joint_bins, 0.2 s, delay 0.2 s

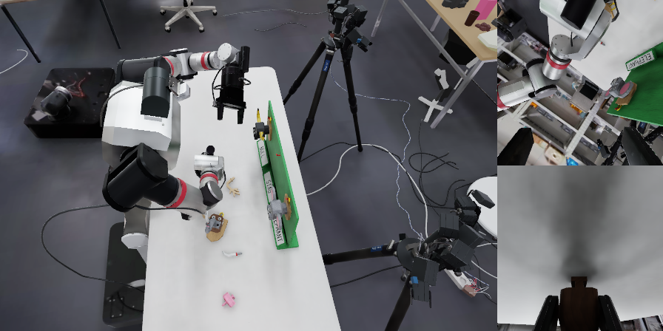R joints -54 -4 84 -67 -45 41 64, 134 180 34, -11 49 -87, -96 -27 -3, 36. L joints -30 57 4 -117 115 86 -74, 266 131 412, -17 -83 -54, 79 22 -58, 85. Camera 231 -695 1285, 7 57 -82, 99 -13 0

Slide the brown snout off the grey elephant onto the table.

129 128 128 127 130 128 129 137 128 128 128 128 128 128 128 252
